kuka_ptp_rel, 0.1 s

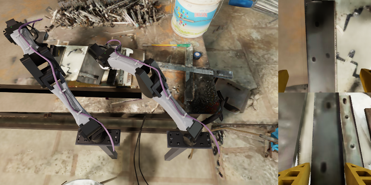R joints 52 148 129 -48 34 49, 426 179 19, 64 -9 -77, -9 -100 4, 41. L joints 43 134 127 -66 17 40, 415 537 95, 40 -2 -92, 0 -100 3, 92. Camera -197 25 803, 48 0 -88, 3 -100 1

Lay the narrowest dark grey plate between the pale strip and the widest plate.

R: PTP_REL {A1 -0.01, A2 0.10, A3 -0.74, A4 0.48, A5 -0.15, A6 -0.09}
R: GRIP(0.0)
L: GRIP(92.6)
